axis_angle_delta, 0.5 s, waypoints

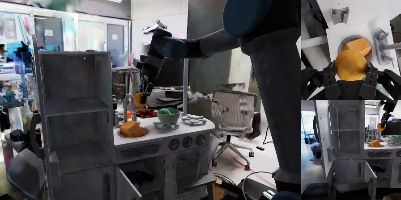R 729 -22 444, 26 19 -95, 87 -47 15, 52. Camera -11 604 642, 72 -66 -21, -68 -74 0

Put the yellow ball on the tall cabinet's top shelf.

position: -1.4 0.9 2.3; rotation: 0.45 -0.62 -0.64 5.6; gripper: 1.1
